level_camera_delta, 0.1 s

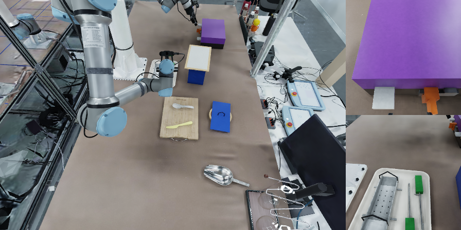R -33 818 928, -2 71 70, 100 1 2, 45. L 227 897 1680, 52 85 -6, -12 0 -99, 48. Camera 994, 1 82 57, 100 -1 0

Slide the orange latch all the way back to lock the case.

R500500500500500500499 L498506477500500501501
